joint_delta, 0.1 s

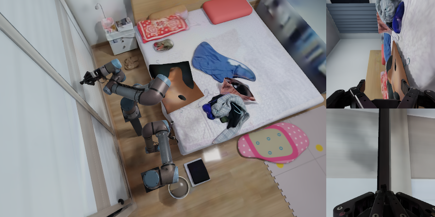R joints 222 -53 -145 0 143 -14, 261 -490 795, 98 11 -18, -11 99 0, 0. L joints 170 -193 -94 107 57 -88, -368 -146 161, -68 -73 0, 1 -1 -100, 83. Camera -74 370 1977, -13 -36 -93, -94 34 0

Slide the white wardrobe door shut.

R469494503491529485500 L500500500500500500499
